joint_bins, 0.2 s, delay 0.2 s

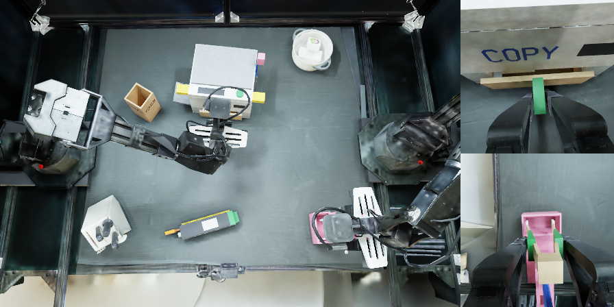R joints 53 -16 31 -17 62 57, -218 -245 170, -2 34 -94, 100 7 0, 34. L joints -9 33 7 53 67 -122, 85 21 33, 73 -7 -68, -11 -99 -1, 12. Camera -236 -4 906, 25 0 -97, -1 -100 0

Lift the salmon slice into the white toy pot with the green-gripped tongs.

128 128 128 128 128 128 133 128 128 127 128 128 128 0
